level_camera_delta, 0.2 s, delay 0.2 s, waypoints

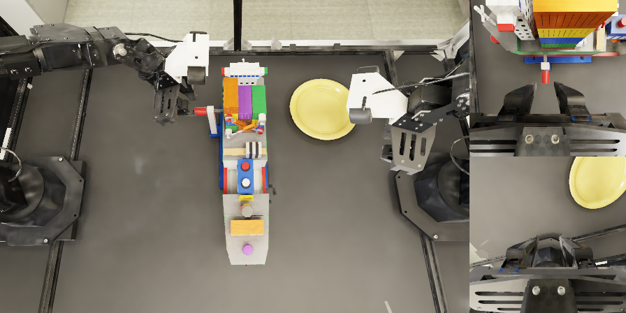R 280 501 187, 0 100 0, 29 0 96, 41. L -93 537 294, 42 91 1, 0 1 -100, 33. Camera 684, -1 95 32, 100 1 0

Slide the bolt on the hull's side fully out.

R500501500500500500499 L505510495500498499499
